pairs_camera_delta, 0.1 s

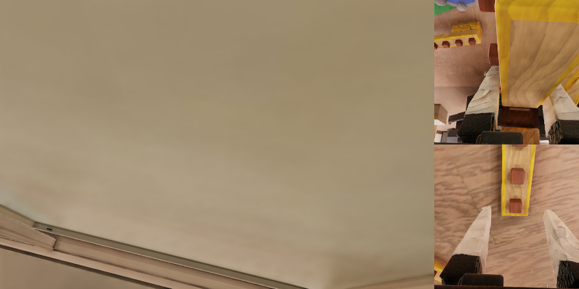R -445 -20 1024, -14 37 92, 56 -73 39, 47. L -42 42 814, 0 10 100, -98 -19 1, 31. Camera 952, 0 -46 -89

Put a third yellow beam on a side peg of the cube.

R: position x=+2 y=+1 z=-1 rotation rx=-0.2 ry=+0.3 rz=-0.4 | L: position x=+0 y=+0 z=+0 grip=-31
